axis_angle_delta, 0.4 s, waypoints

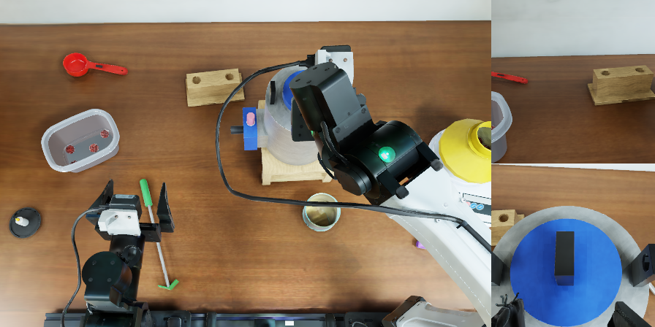R 355 -72 318, 75 3 -66, 5 -100 1, 36. L 244 240 183, 99 -2 -13, -2 -100 0, 95. Camera 30 33 898, 35 1 -94, 1 -100 -1

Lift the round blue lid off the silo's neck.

right position: 3.9 0.7 -3.2; rotation: 0.60 -0.78 -0.18 0.6; gripper: 3.6
left position: 0.0 0.0 0.0
